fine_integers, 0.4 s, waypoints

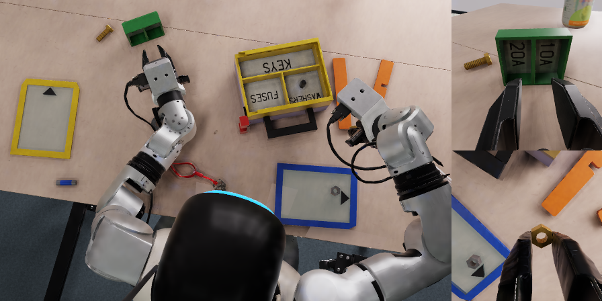R 312 -160 77, 12 26 -96, 87 -49 -2, 17. L 354 252 39, 78 61 -15, 62 -79 -1, 25. Camera 56 7 920, 17 6 -98, 30 -95 0
31175,-15988,7657,-25603,-14856,-3553,1651,35376,25180,3948,-19935,-6764,-16980,2472

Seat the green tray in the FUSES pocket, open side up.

30919,-21947,5748,-27814,-11579,-3636,0,35409,25096,4052,-19963,-6774,-17006,2368
